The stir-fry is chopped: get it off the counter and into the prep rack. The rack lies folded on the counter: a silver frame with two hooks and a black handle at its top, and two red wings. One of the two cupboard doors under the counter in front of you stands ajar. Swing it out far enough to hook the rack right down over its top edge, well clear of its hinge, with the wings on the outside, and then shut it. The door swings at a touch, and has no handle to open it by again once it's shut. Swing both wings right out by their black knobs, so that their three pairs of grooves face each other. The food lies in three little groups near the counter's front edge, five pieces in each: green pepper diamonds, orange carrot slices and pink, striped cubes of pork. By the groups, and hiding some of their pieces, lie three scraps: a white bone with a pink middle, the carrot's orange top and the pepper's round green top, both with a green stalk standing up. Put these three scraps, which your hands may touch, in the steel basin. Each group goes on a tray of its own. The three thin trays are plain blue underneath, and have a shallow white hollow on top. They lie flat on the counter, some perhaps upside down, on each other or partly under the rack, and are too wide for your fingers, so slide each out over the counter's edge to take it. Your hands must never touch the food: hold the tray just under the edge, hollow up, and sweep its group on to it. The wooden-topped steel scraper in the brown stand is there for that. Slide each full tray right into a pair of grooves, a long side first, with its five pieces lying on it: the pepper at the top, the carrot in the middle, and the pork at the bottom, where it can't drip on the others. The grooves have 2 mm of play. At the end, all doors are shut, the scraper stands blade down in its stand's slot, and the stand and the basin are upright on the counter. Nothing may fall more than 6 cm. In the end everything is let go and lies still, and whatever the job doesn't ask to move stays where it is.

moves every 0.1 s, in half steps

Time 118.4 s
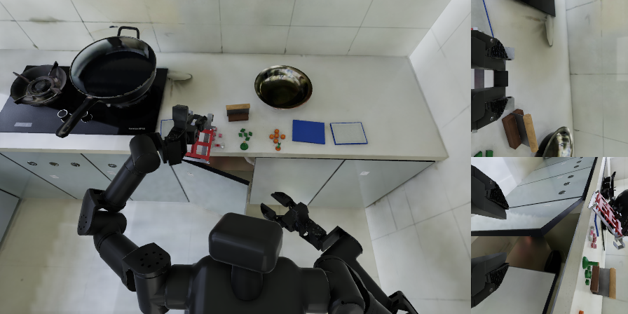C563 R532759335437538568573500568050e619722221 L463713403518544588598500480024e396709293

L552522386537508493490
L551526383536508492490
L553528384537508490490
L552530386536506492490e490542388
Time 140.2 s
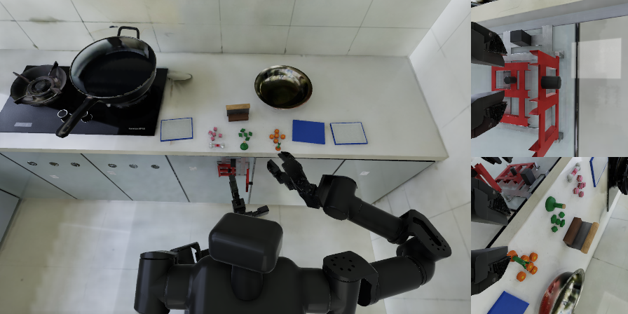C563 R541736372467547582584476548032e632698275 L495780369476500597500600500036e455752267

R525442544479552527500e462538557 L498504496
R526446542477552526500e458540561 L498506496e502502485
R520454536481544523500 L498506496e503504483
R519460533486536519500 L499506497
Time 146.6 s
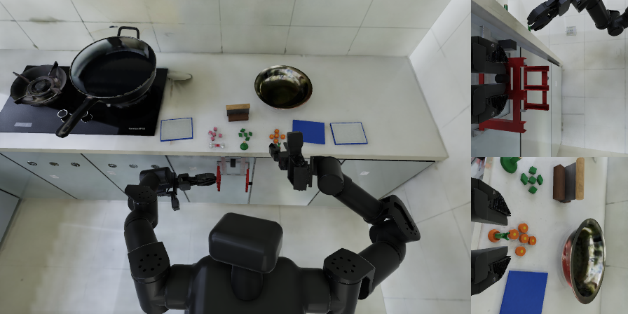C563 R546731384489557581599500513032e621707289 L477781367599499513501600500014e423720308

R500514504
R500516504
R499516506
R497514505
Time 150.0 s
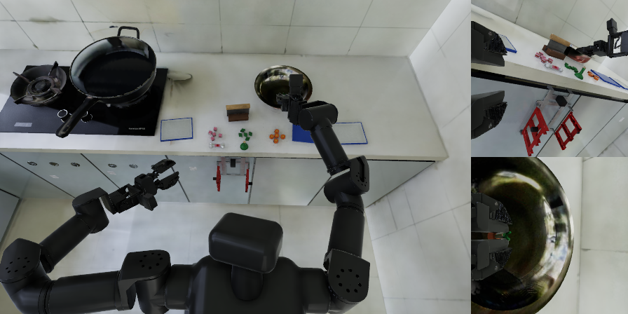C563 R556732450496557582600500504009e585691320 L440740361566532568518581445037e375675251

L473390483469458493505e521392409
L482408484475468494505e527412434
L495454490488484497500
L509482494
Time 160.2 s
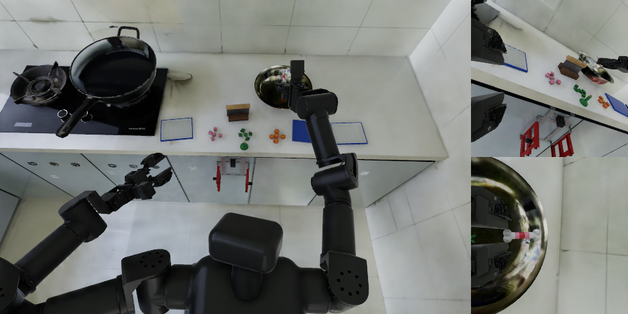C563 R555721458496554584600500505021e573685324 L435723359550542576536570438042e379659237

R507590516
R503572507
R504552500
R503526499
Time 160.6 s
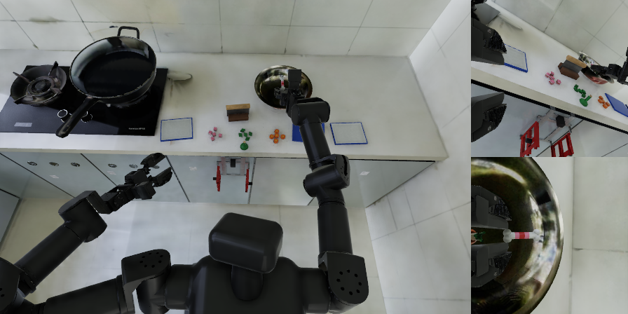C563 R556733460497554584600500503021e568687324 L435723359550542576536570438042e379659237

R498512499
hold
hold
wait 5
R500500500500500500514
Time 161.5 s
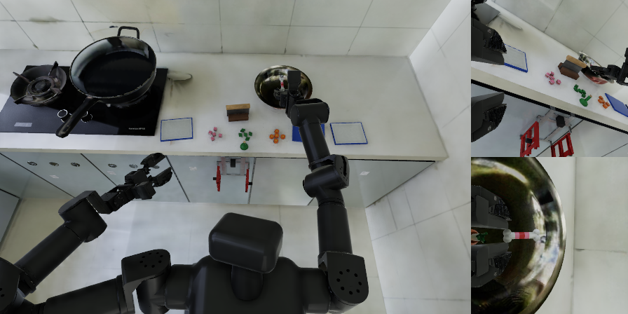C563 R556734459497554584600500503021e568687324 L435723359550542576536570438042e379659237

R500500500500500500514
R500500500500500500511
R500500500500500500505
hold
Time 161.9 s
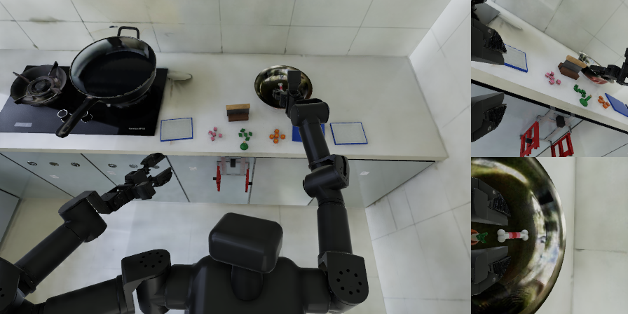C563 R556734459497554584600500503033e569687324 L435723359550542576536570438042e379659237

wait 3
R501478494
R501456487
R500426481
R494414475
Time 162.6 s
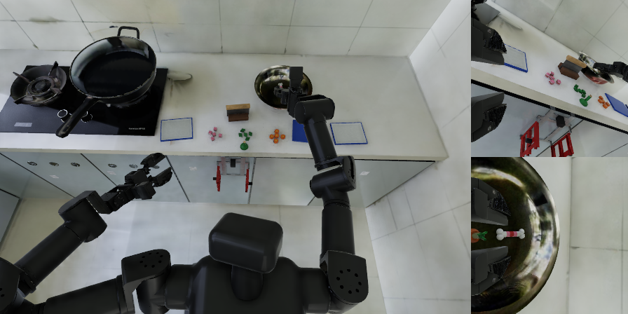C563 R556725456498555583600500503033e575689323 L435723359550542576536570438042e379659237

R485422463503496499500
R477436453503494499500
R455470425500488500500
R437492404499486502500
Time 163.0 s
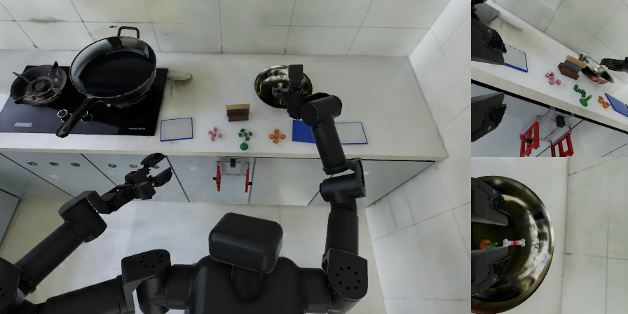C563 R550716444494555583600499507033e583694320 L435723359550542576536570438042e379659237

R426510391500484500500
R424512387500482500500
R425512385500482500500
R428512385500484500500
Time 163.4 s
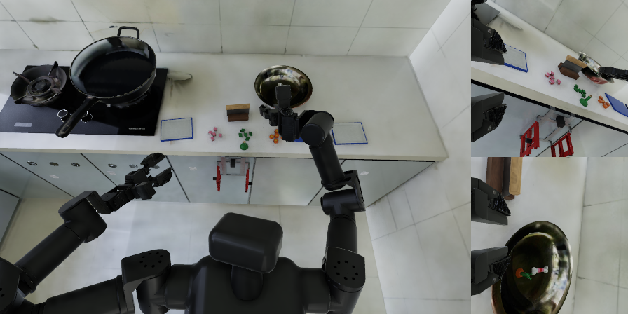C563 R537719424486556581598499517033e587708314 L435723359550542576536570438042e379659237

R428514385500482500500
R423514384500482500500e510548469
R427512386500484500500e512538470
R428516389500484500500
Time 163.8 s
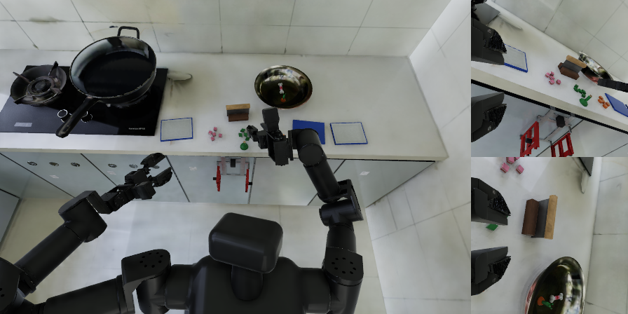C563 R520722398476557578596500529033e588719308 L435723359550542576536570438042e379659237

R432516397500484500500
R437514404500486500500
R464506445500492500500e508508491
R486502482e513494498
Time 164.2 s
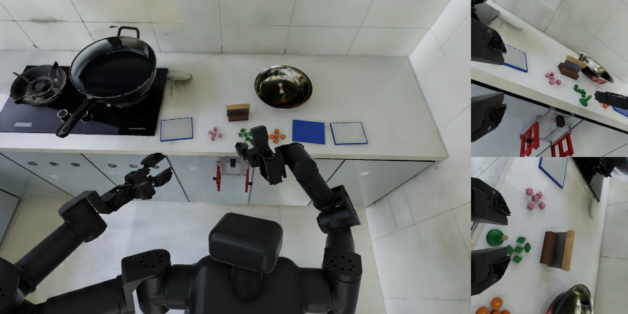C563 R510725383470558576593501537033e587724304 L435723359550542576536570438042e379659237

R503496502
R498496499
hold
hold
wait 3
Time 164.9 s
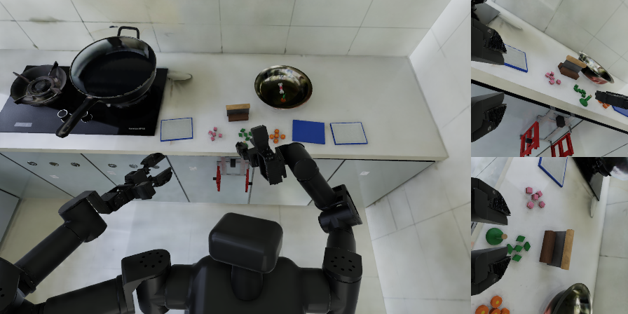C563 R510724383470557576593500536033e588724304 L435723359550542576536570438042e379659237

hold
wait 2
R499516506
R497530512
R496532507
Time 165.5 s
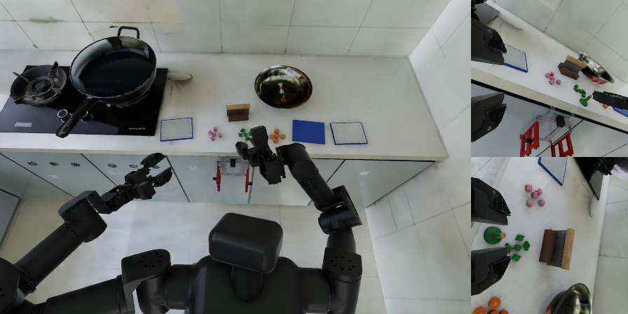C563 R510727385470557577593500536033e588724303 L435723359550542576536570438042e379659237

R496528507
R496524507e509500496
R494524506e509498496
R500516504
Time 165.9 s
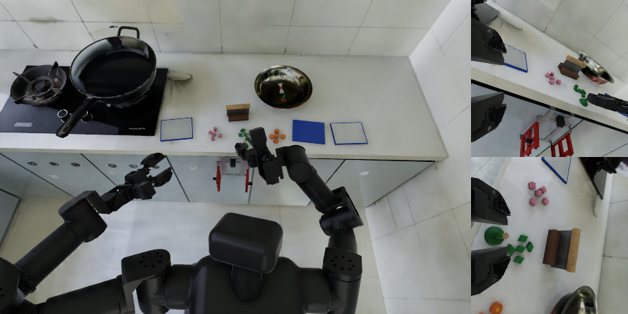C563 R509731386470557576593500537033e589725303 L435723359550542576536570438042e379659237

R498510503
R500512507
R499516506
R498518503
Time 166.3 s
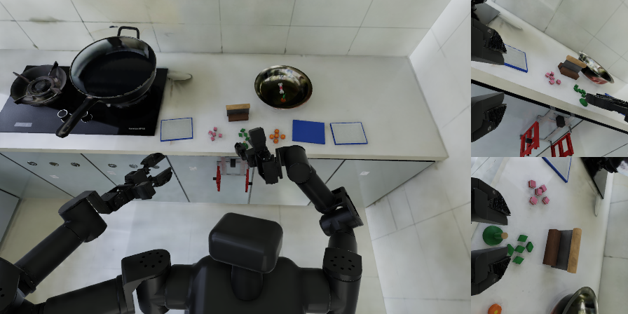C563 R509732387470557577593500537033e589725302 L435723359550542576536570438042e379659237

R498518503
R499512502500500500466
R500508500500500500466
R500504500500500500475
